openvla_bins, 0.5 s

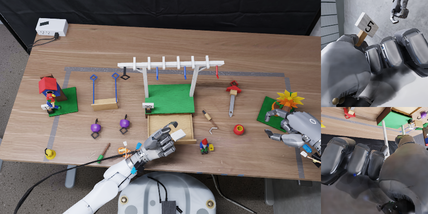R 346 60 913, -63 12 77, -13 96 -26, 26, tips -46 -148 234, -42 -179 234, -20 -146 137, 1 -146 132, 19 -154 122. L 37 71 961, 46 -39 -80, 76 -28 58, 10, tips -29 160 228, -30 178 230, -8 146 136, 12 148 131, 31 153 121. Camera 1133, 0 -43 -90

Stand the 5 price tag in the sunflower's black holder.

70 130 126 160 105 108 74 128 128 128 128 128 128 128 128 128 128 128 128 128 128 128 122 126 135 90 155 111 0 128 128 128 128 128 128 128 128 128 128 128 128 128 128 128
